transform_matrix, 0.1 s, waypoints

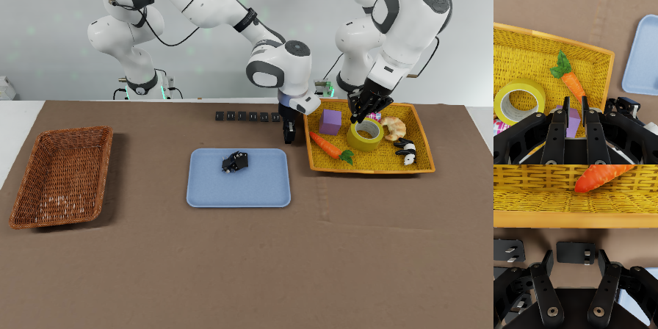R 289 129 12, 1 5 -100, 100 1 1, 63. L 393 296 203, 2 -17 -98, 16 -97 17, 18. Camera 1033 -45 868, -58 3 -81, 2 100 2
right matrix: -0.010 1.000 0.008 0.289 0.999 0.010 0.047 0.129 0.047 0.008 -0.999 0.012; gripper: 0.063
left matrix: 0.986 0.163 0.019 0.393 0.164 -0.971 -0.173 0.296 -0.009 0.174 -0.985 0.203; gripper: 0.018

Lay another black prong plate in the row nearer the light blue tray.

right matrix: -0.014 1.000 0.007 0.291 0.999 0.014 0.047 0.119 0.047 0.007 -0.999 0.060
left matrix: 0.987 0.161 0.016 0.393 0.161 -0.971 -0.174 0.297 -0.012 0.175 -0.985 0.203
